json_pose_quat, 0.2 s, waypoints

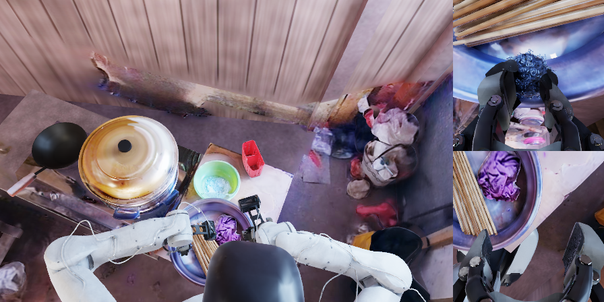R 359 -63 232, 34 16 -93, 43 -90 0, 89. L 303 191 91, -2 1 -100, -95 -32 1, 24. Camera 65 33 1341, 47 3 -88, 11 -99 2
{"right": {"position": [0.359, -0.063, 0.232], "rotation": [0.043, -0.958, -0.214, -0.188], "gripper": 0.089}, "left": {"position": [0.303, 0.191, 0.091], "rotation": [0.002, 0.812, -0.584, -0.009], "gripper": 0.024}}

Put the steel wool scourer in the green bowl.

{"right": {"gripper": 0.090}, "left": {"position": [0.319, 0.184, 0.125], "rotation": [0.002, 0.818, -0.575, 0.006], "gripper": 0.000}}
